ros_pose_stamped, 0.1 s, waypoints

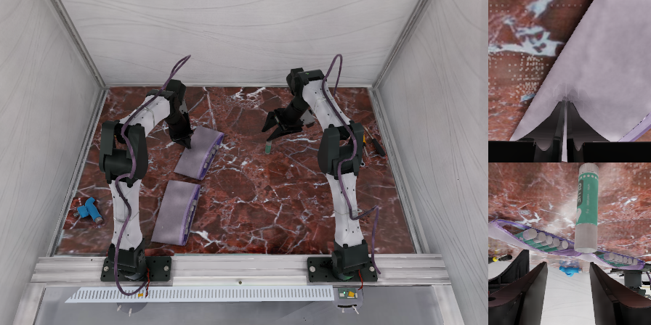R 432 -100 100, -11 40 -91, -91 -41 -6, 36. L 432 190 35, 18 -15 -97, 18 -97 18, 0. Camera -174 -3 941, 50 -1 -86, 0 -100 1
right_pose: {position: {x: 0.4321, y: -0.0999, z: 0.0998}, orientation: {x: -0.823, y: 0.527, z: 0.158, w: 0.139}}
right_gripper: {position: 0.0364}
left_pose: {position: {x: 0.4321, y: 0.1897, z: 0.0350}, orientation: {x: 0.989, y: 0.097, z: 0.080, w: 0.084}}
left_gripper: {position: 0.0000}

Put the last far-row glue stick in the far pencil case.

right_pose: {position: {x: 0.4222, y: -0.1076, z: 0.0975}, orientation: {x: -0.817, y: 0.535, z: 0.179, w: 0.118}}
right_gripper: {position: 0.0358}
left_pose: {position: {x: 0.4314, y: 0.1904, z: 0.0299}, orientation: {x: 0.990, y: 0.101, z: 0.066, w: 0.078}}
